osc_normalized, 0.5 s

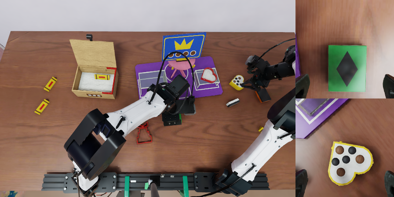R 435 -426 77, 22 41 -88, 82 -56 -6, 83. L 269 -85 74, 1 -36 -93, -100 -3 0, 79. Camera 67 36 793, 35 -1 -94, 0 -100 1

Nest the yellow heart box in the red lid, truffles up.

[0.000, -0.088, -0.060, 0.016, -0.018, 0.215, -0.77, 0.000, 0.000, 0.000, 0.000, 0.000, 0.000, -0.68]
